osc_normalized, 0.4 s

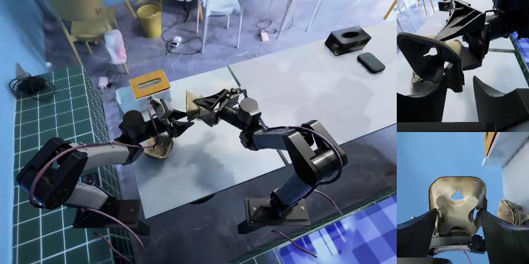R 329 -18 204, 58 82 -3, -3 -1 -100, 68. L 284 17 194, 43 -90 4, -90 -44 1, 40. Camera -142 -7 858, 49 -2 -87, -1 -100 1

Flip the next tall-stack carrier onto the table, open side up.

[0.000, 0.000, 0.000, 0.000, 0.000, 0.000, -0.16, 0.003, -0.002, 0.005, -0.002, -0.006, 0.000, 0.09]
